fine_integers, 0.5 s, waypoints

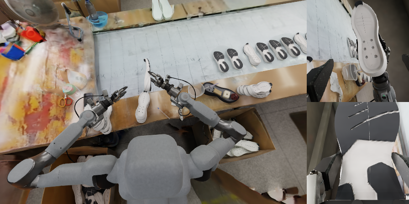R 584 -1 265, 65 76 1, 1 0 -100, 73. L 477 151 272, 63 -77 -12, -12 -25 96, 91. Camera 44 -2 1119, 37 -2 -93, -6 -100 0
58417,-130,26499,-14964,5444,-5528,7281,47696,15126,27182,16967,3752,6981,9051

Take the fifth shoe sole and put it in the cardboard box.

58394,-86,26430,-14970,5450,-5509,5214,53510,9605,26049,14849,5934,5751,9022
